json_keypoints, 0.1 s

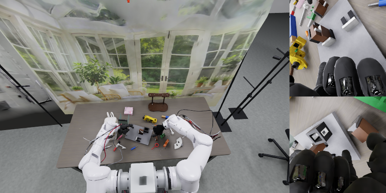R 428 -135 79, -1 1 -100, 3 -100 -1, 46, tips -28 -121 209, -14 -174 204, -10 -118 108, 4 -116 107, 15 -113 96. L 475 93 102, -8 -100 -2, 27 0 -96, 75, tips -49 114 200, -29 199 196, -8 128 111, 4 125 96, 20 119 86. Camera -103 -8 1268, 65 -3 -76, -5 -100 -1
{"right": {"points": [428.3, -135.2, 199.5, 426.6, -101.4, 79.7, 428.7, -167.6, 79.3], "thumb": [-28.3, -121.3, 209.1], "index": [-14.3, -174.2, 204.0], "middle": [-9.7, -117.6, 108.1], "ring": [4.2, -115.5, 106.5], "little": [15.1, -112.7, 96.5]}, "left": {"points": [484.6, 212.4, 104.5, 487.8, 92.7, 56.5, 462.3, 92.9, 147.6], "thumb": [-49.3, 113.9, 199.7], "index": [-28.7, 199.1, 196.1], "middle": [-8.0, 128.5, 111.1], "ring": [4.3, 124.9, 96.3], "little": [20.3, 118.7, 86.2]}}

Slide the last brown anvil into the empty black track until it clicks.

{"right": {"points": [428.5, -135.2, 193.7, 426.9, -102.2, 73.9, 429.1, -166.9, 73.5], "thumb": [-28.4, -121.1, 209.1], "index": [-14.4, -174.3, 204.1], "little": [15.1, -112.8, 96.4]}, "left": {"points": [484.4, 212.4, 104.6, 487.7, 92.7, 56.3, 462.0, 92.9, 148.0], "thumb": [-49.3, 113.7, 199.7], "index": [-28.6, 198.9, 196.1]}}
